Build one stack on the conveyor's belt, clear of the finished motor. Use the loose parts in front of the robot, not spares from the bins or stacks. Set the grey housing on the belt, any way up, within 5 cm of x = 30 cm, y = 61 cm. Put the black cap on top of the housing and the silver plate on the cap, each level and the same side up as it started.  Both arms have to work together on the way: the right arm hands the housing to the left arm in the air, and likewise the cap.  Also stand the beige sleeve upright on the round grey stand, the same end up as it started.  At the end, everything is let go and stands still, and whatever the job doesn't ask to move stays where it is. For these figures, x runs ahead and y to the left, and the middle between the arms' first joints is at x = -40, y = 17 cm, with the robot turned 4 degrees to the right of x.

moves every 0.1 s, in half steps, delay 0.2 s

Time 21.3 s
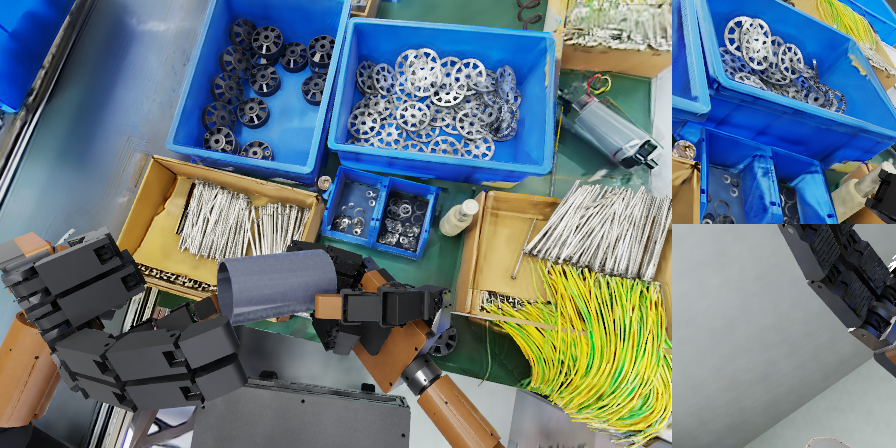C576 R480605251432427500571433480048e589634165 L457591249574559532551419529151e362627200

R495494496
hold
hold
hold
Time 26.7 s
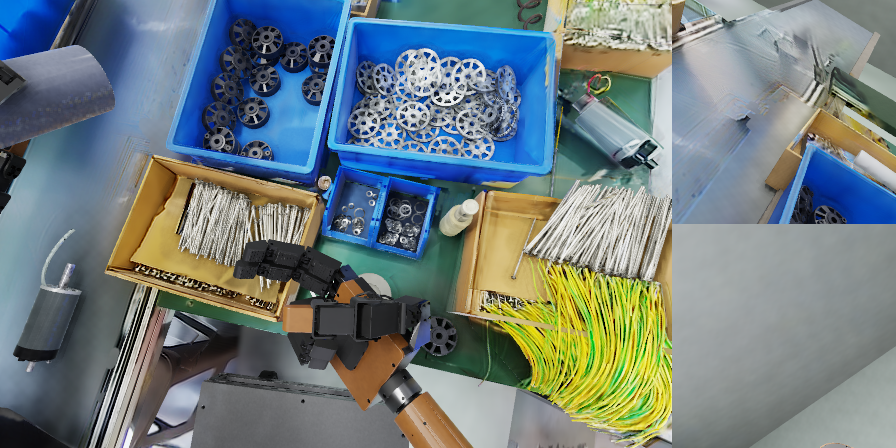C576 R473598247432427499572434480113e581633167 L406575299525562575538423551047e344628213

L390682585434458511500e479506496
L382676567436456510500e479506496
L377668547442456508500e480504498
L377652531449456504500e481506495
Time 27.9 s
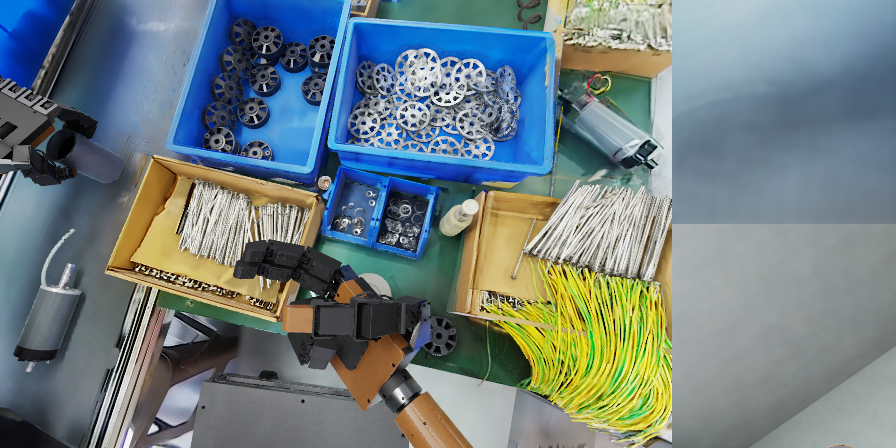C576 R473598247432427499572434480113e581633167 L348657324491598485478513597047e334631211

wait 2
R500500500502500499500e501500502
R499504498504498495500e504500502
R499508494508496490500e507500500
R501512490511496487500e511500498
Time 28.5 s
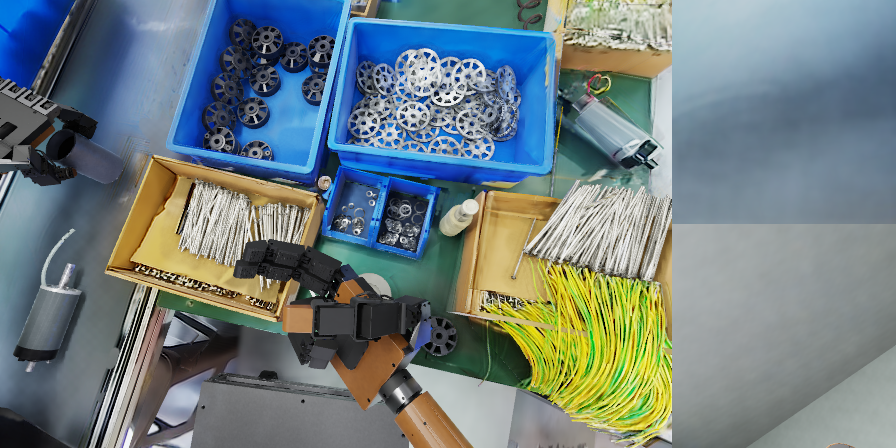C576 R473598247431427498571433479113e581633167 L348657324491598485478513597047e334631211

R503518489514496480500e512500497
R502524487518494476500e514500496
R504528484520494474500e519500496
R506534483522494471500e523500496
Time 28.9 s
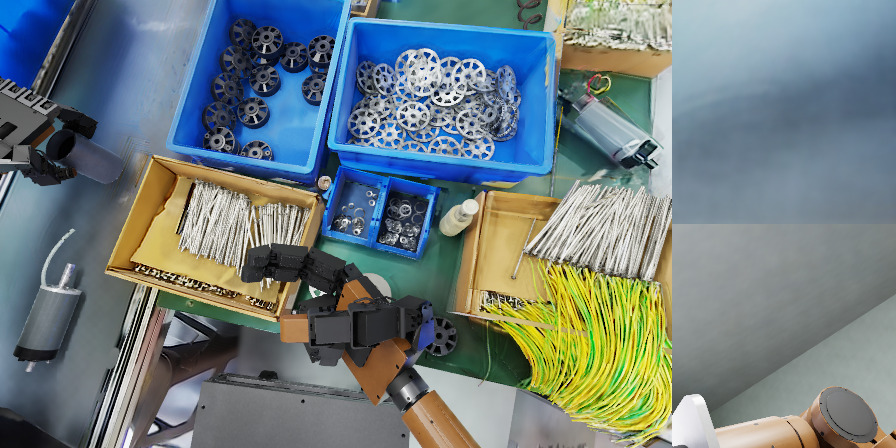C576 R473601245423437489563427475113e583633167 L348657324491598485478513597047e334631211

R508540482525492467500e523500496
R511546480527490463500e525500495
R516552479528488461500e526498494
R519558482529488458500e526498494
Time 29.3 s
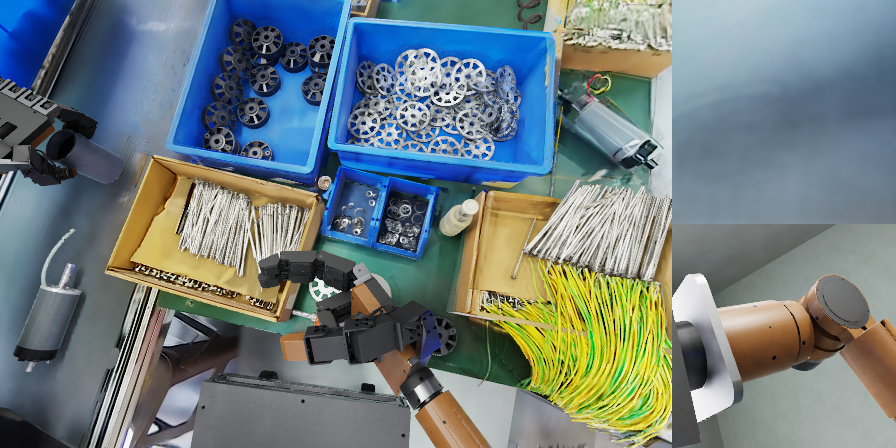C576 R474609241412461474546419464113e588633166 L348657324491598485478513597047e334631211

R525562483529490455500e528498493
R532566484530488452500e531496493
R539570484529486451500e533496492
R546570487531486450500e532494491
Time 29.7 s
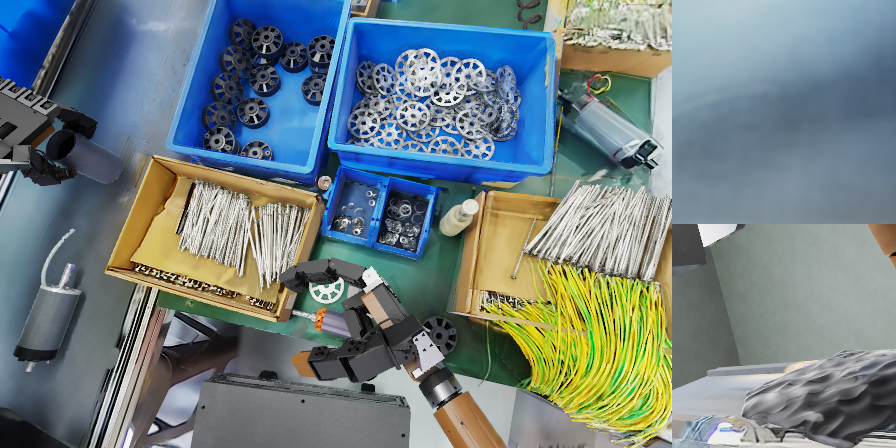C576 R479622236408500461522417448113e594633164 L348657324491598485478513597047e334631211

R552570490530486448500e532494491
R559570493530486448500e533492492
R562568496530486448500e534492491
R571564498530486445500e532492491
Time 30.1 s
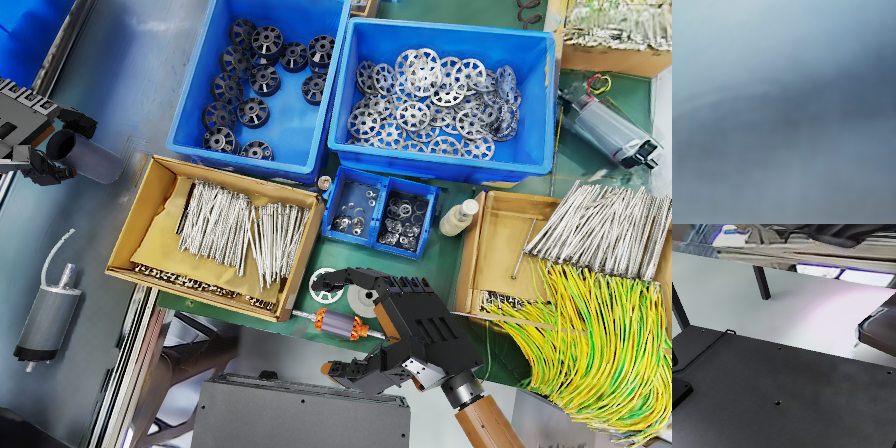C576 R489638234422545457497428431113e601632162 L348657324491598485478513597047e334631211

R575558502529486446500e532490491
R579552505527486447500e530490492
R581544508526484445500e530490492
R579538509525486448500e528490493
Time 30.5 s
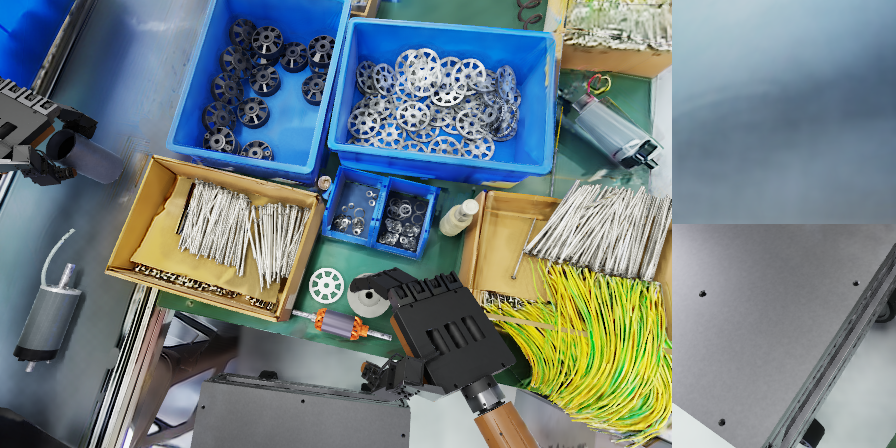C576 R505652234454581464480451415113e608630160 L348657324491598485478513597047e334631211

R579528512523488452500e527488491
R579522512521486453500e525488492
R574514512520486456500e525488492
R572510511519488457500e524488493
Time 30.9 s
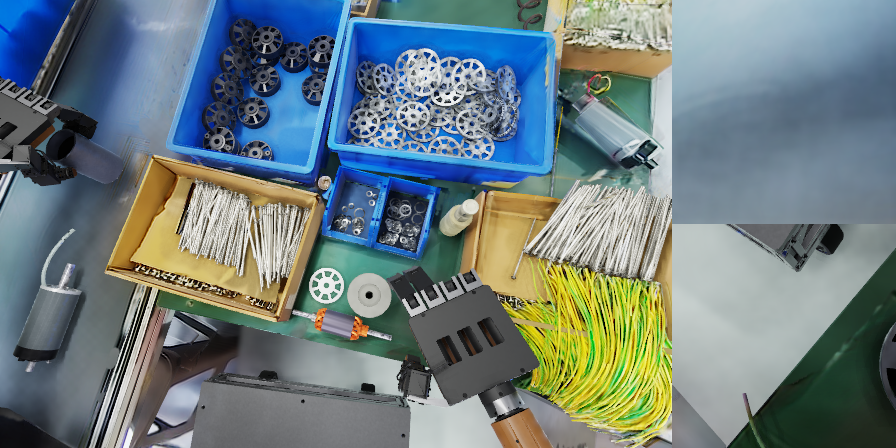C576 R521659236489597477475475406113e613628159 L348657324491598485478513597047e334631211

R564504511518490459500e520490495
R558500512517490465500e518490494
R551498512514492469500e518490494
R543496510512494472500e514492496
